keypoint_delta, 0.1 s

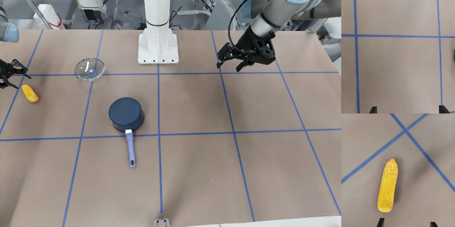R -689 670 468, 3 99 14, 65 -12 75, 68. L 253 501 441, -24 97 -1, -97 -24 -4, 88. Camera 808, 4 91 42, 100 -4 0

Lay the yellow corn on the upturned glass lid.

R465487513483492468506514461 L500500500504501500496499500
